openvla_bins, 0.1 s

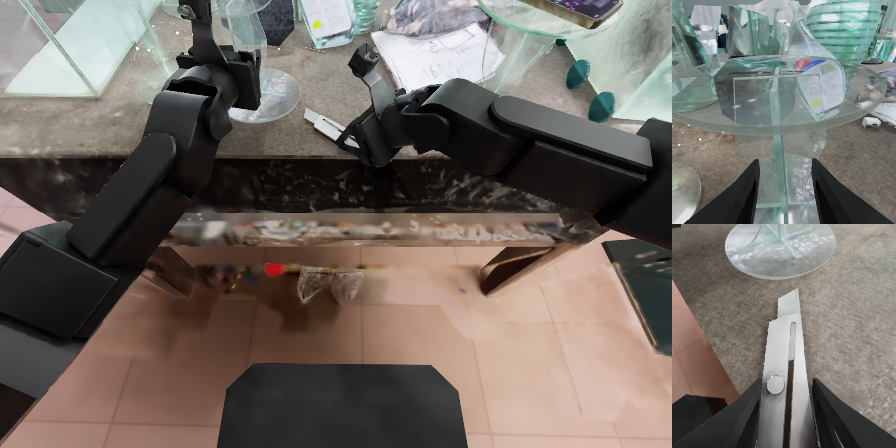R 23 -140 477, -62 -8 78, 62 -67 42, 38. L -143 -261 462, 20 -79 58, 98 18 -10, 41. Base. Camera 354, 1 -50 -86

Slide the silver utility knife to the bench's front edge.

126 130 126 127 126 128 148 128 128 128 128 128 128 108 128 128 128
